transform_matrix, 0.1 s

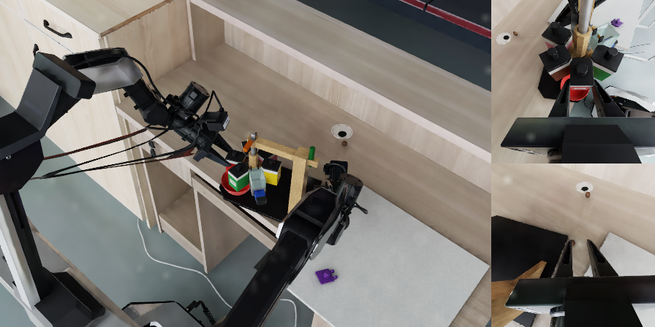R 622 -190 48, 75 50 -43, 56 -83 0, 24. L 459 28 135, 30 -76 -57, -93 -38 2, 34. Camera -151 -547 1073, 50 43 -75, 65 -76 0
right matrix: 0.359 0.559 0.748 0.622 0.246 -0.829 0.502 -0.190 0.900 0.004 -0.435 0.048; gripper: 0.024
left matrix: 0.234 -0.926 0.296 0.459 -0.524 -0.377 -0.764 0.028 0.819 0.023 -0.573 0.135; gripper: 0.034

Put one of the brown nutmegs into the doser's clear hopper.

right matrix: 0.361 0.561 0.745 0.624 0.248 -0.828 0.503 -0.188 0.899 0.003 -0.438 0.044; gripper: 0.026
left matrix: 0.233 -0.926 0.298 0.459 -0.523 -0.377 -0.764 0.028 0.820 0.022 -0.572 0.135; gripper: 0.000
